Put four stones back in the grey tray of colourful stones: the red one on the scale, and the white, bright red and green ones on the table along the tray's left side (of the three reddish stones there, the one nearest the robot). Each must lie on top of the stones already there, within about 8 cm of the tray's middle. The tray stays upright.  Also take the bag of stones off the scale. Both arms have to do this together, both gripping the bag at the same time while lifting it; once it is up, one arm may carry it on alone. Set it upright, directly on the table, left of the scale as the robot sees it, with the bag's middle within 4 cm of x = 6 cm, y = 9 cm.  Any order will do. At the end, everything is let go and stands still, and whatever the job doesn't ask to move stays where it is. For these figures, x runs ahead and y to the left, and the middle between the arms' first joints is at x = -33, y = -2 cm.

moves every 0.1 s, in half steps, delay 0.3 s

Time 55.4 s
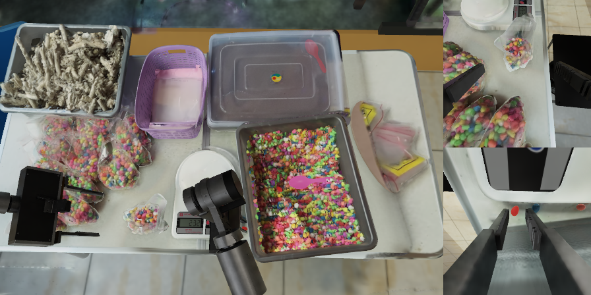C568 R491739288527596500503499600020e505678230 L405715293565576502502501400091e326686236

R502506500
R502508500
R500500500
R500500500
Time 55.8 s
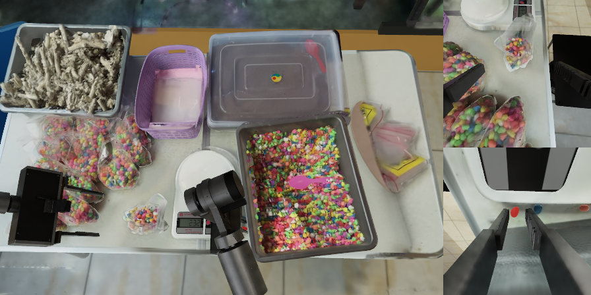C568 R492740288527596500504499600020e505678230 L405715293565576502502501400091e326686236

R502502498
R500498500
R500496500
hold
R500500500500500500486
R500500500500500500486
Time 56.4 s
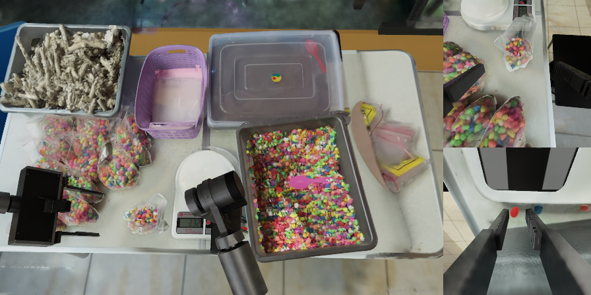C568 R492740288527596500503499600020e506679230 L405715293565576502502501400091e326686236

R500500500500500500495
hold
hold
hold
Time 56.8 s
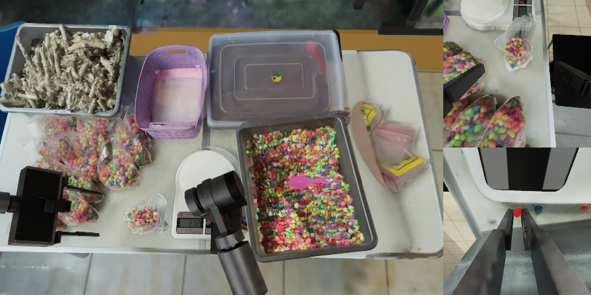C568 R492740288527596500503499600009e505678230 L405715293565576502502501400091e326686236

R494478500
R490456501
R484428503
R480406504
R487398511501500508500
R495400514501500516500
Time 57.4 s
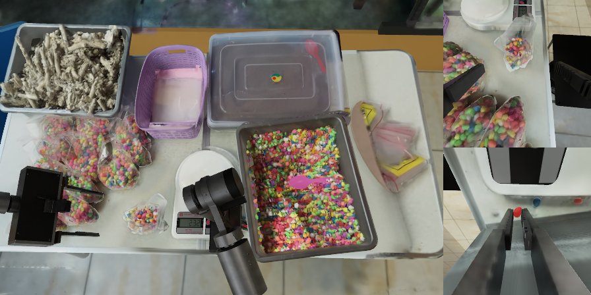C568 R491732288527596499504500600009e505676233 L405715293565576502502501400091e326686236

R507418515501500510500
R519436516
R513466511
R502492504
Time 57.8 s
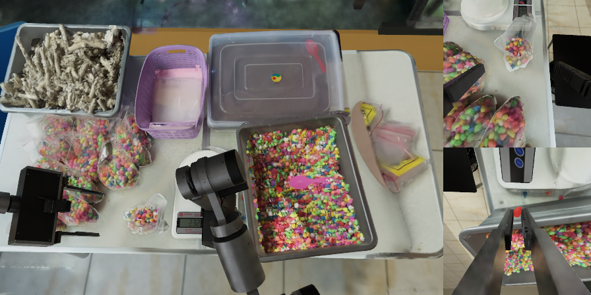C568 R489711291520598500504499600009e503670239 L405715293565576502502501400091e326686236

hold
hold
hold
R529522514e520510500
